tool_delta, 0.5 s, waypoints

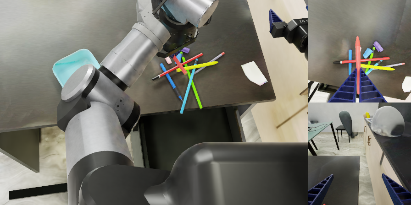R 400 667 538, -18 30 94, 98 2 18, 103. L 102 772 454, 3 99 16, 85 -11 52, 8. Camera 1160, 6 93 37, 100 -6 0

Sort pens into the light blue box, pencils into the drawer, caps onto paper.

L549318476509504497492
